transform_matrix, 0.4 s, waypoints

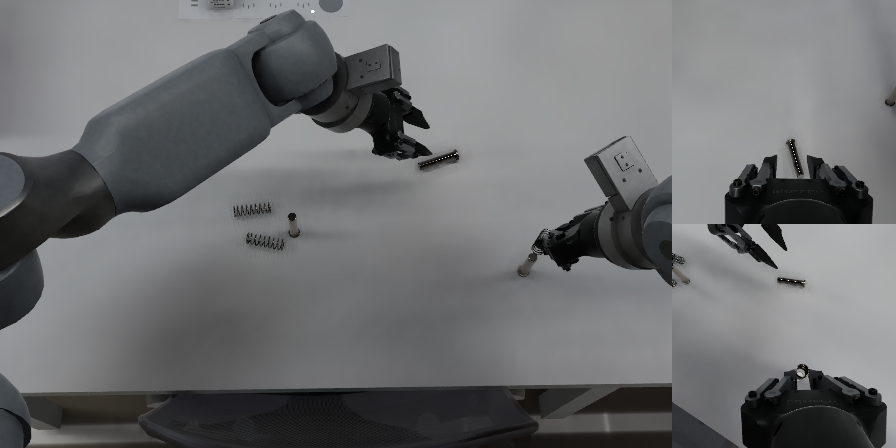R 432 -253 124, 31 18 -93, 50 -86 0, 16. L 596 -125 78, 13 -59 -80, -99 -4 -13, 37. Camera 100 6 1011, 37 -1 -93, -2 -100 0
right matrix: 0.805 0.503 0.314 0.432 0.470 -0.864 0.178 -0.253 0.361 0.004 -0.933 0.124; gripper: 0.016
left matrix: -0.045 -0.990 0.130 0.596 -0.809 -0.041 -0.586 -0.125 0.586 -0.132 -0.799 0.078; gripper: 0.037

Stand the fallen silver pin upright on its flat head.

right matrix: 0.807 0.502 0.312 0.432 0.470 -0.865 0.176 -0.253 0.358 0.004 -0.934 0.124; gripper: 0.008
left matrix: 0.149 -0.974 0.171 0.595 -0.774 -0.223 -0.593 -0.135 0.615 -0.044 -0.787 0.060
